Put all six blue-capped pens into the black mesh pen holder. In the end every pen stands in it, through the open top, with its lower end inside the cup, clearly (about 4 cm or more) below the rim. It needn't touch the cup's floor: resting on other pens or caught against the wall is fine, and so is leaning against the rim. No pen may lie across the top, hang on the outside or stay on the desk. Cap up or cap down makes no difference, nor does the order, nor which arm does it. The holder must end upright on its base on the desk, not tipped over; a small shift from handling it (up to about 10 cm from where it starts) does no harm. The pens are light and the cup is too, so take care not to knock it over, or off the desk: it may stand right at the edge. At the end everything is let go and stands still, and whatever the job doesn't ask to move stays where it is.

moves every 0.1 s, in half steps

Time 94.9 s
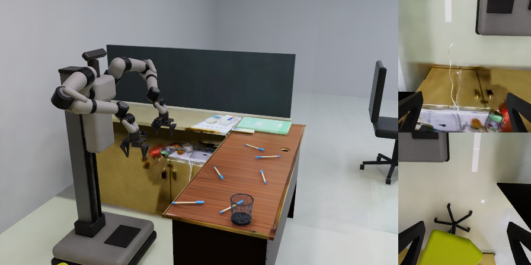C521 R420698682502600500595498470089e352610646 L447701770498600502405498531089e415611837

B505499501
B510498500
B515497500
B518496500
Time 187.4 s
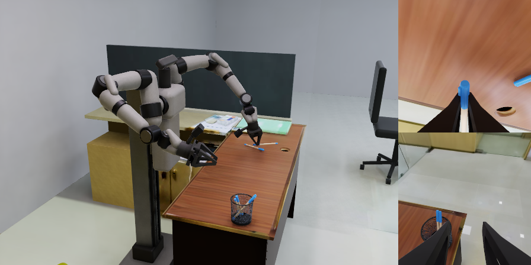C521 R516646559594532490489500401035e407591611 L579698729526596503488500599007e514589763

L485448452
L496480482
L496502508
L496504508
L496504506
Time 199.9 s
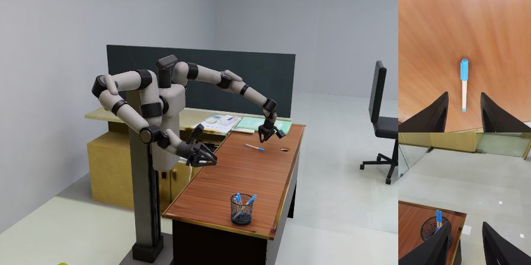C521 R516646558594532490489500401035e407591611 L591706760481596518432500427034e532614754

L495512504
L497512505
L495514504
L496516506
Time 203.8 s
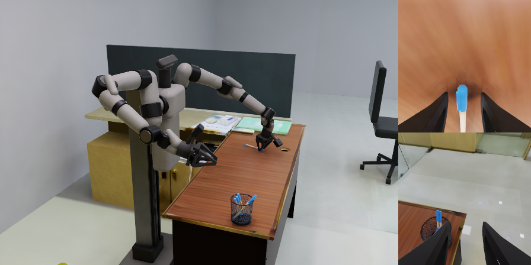C521 R516646558594532490489500401035e407591611 L589720761481596519431501427034e533622754

L497500503500500500465
L497500505500498500465
L499500503500500500480
L497502505500500500494
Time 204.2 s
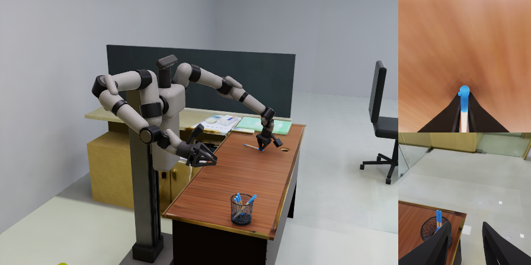C521 R516646558594532490489500401035e407591611 L589720761481597518431500427007e533621754

L499502503500500500494
L499500504500500500494
hold
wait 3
L503470497503498501494
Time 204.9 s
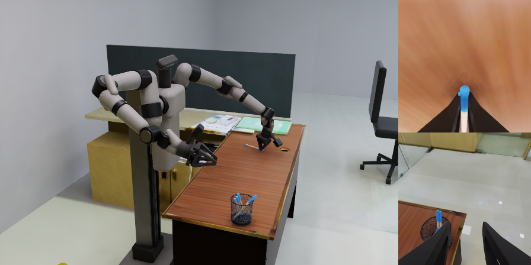C521 R516646558594532489489500401035e407591611 L589720761481597518431500427007e533621754

L508440491
L521406481
L527390479
L518428490
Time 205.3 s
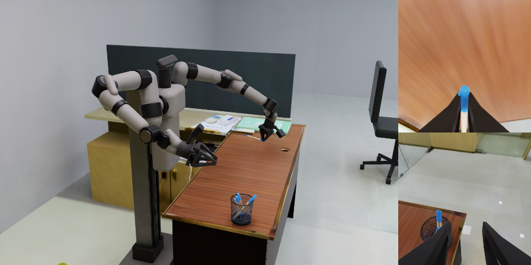C521 R516646558594532489489500401035e407591611 L592703759481596519432501427007e532612753

L510474492
L495504497
L495504497
hold
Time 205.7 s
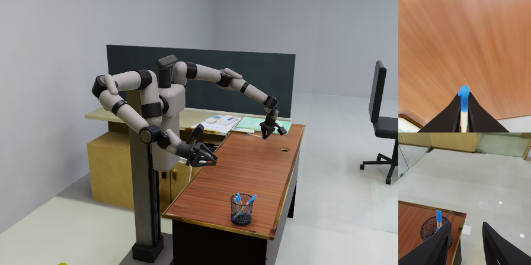C521 R516646558594532489489500401035e407591611 L593701759482596519432501427007e532611753

hold
hold
hold
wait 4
L506500481497502499494e503500495
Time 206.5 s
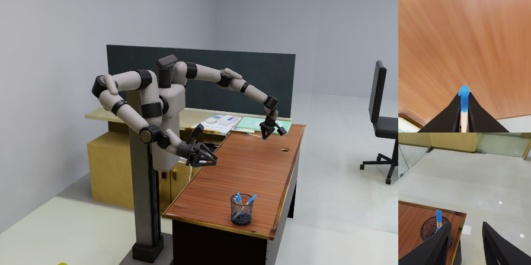C521 R516646558594532489489500401035e407591611 L593701758481596519432501427007e532611752

L519500429490512495494e508500480
L537498354482526489494e515500457
L546490273474538483494e521500434
L540472207466548479494e521498415
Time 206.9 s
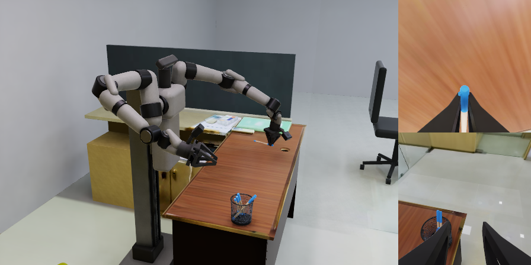C521 R516646559594532490489500401035e407591611 L598701727490599509420498440007e535612743

L511454164460554479494e517494402
L497466291475532487494e509494438
L475452279472534486494e503492432
L447430229463538483494e499488414
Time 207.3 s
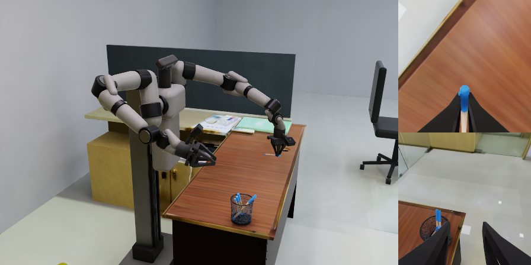C521 R515646558594532489488500401035e407591611 L597695683499600493408496462007e537611730

L448440279468532487494e498490431
L413422265467538490494e490486423
L388410261465534488494e483486415
L407430320472526492494e486490437
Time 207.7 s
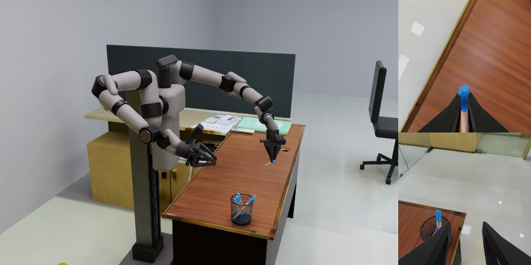C521 R515646558594532489489500401035e407591611 L577679627501594465401497490007e535609712

L376418322470530493494e481486435
L374414335468526493494e476486434
L345402326466530499494e470486430
L355412360472526499494e472486440
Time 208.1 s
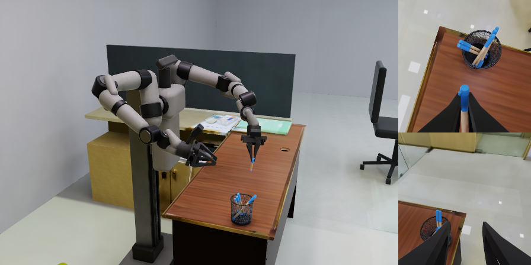C521 R515646558594532489489500401035e407591611 L550662595494585447401499510007e531607700

L417450426485514499494e482492466
L477480476495504497494e494496489
L509494497
L511496501
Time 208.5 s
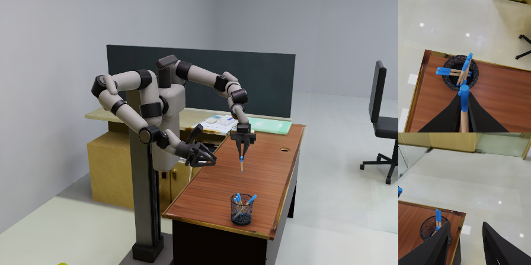C521 R515646558594532489488500401035e407591611 L541658588491583444401500516007e529606696

L509496501
L508496499
L508498499
L506498500
hold
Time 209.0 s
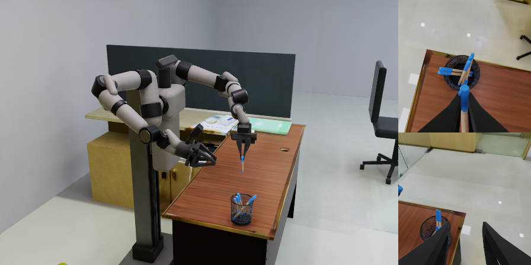C521 R515646558594532489488500401035e407591611 L542658588492582444401500515007e529606695

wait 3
L502494474490498501494
L502486449480498502494
L496488438470502506494
L490488438466504507494
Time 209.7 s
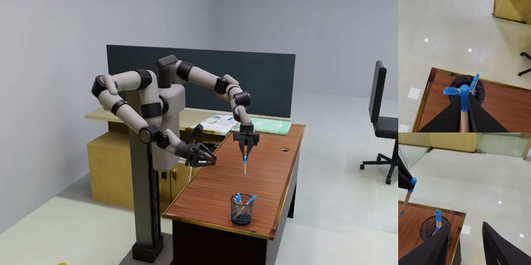C521 R515646558594532489488500401035e407591611 L544655579491572431401501514007e529610695

L496498457466500507494
L501504472466500505494
L499518492466502505494
L508534506466500507494
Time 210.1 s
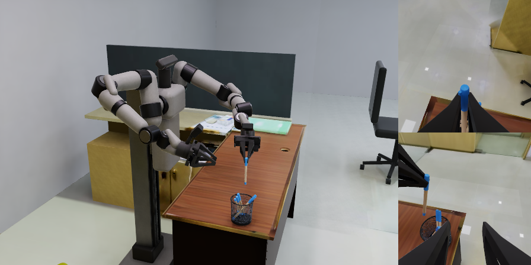C521 R515646558594532489488500401035e407591611 L544655573489552415401501514007e532620698

L508556506481498506494
L506566500
L497562492
L491558492
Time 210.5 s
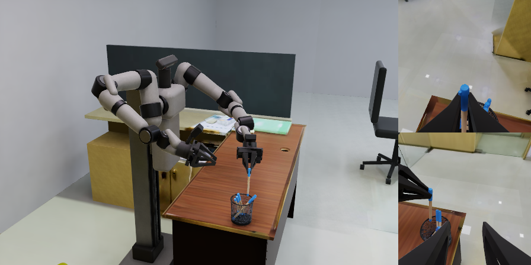C521 R515646558594532489488500401035e407591611 L547667574490547412401501511007e533629701

L489564497
L491566499
L493564498
L489562499
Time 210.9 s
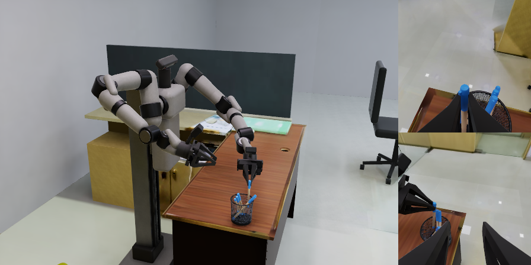C521 R515646558594532489488500401035e407591611 L548679575490548413401501511007e531634700

L487536498498504501516
L486512496498504501516
L487496494498504501513
L487496494
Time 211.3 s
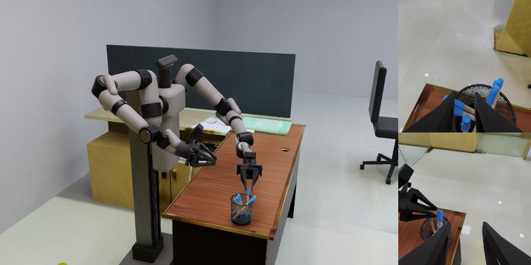C521 R515646558594532489488500401035e407591611 L548684575490547412401500511021e531637699

L487496494
L487496494
L492496496
L499466511500502500514
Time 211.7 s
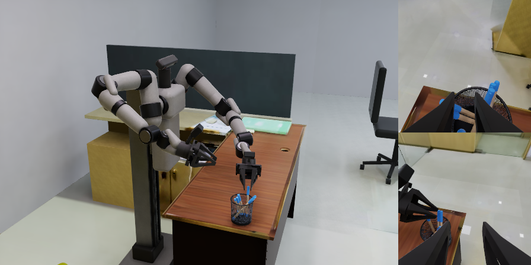C521 R515646558594532489488500401035e407591611 L546683575488547412401500513024e531636700

L501436523500502500514
L510412543501500497508
L521408558
L528414573
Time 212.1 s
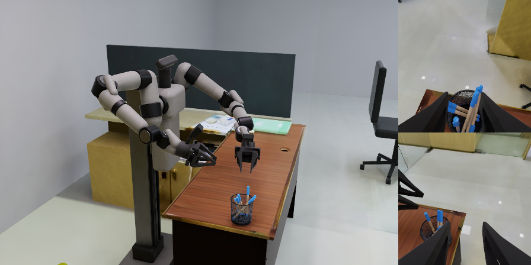C521 R515646558594532489488500401035e407591611 L545668581486546413401500516034e535630708

L530418579
L528424584
L528424584
L519456553
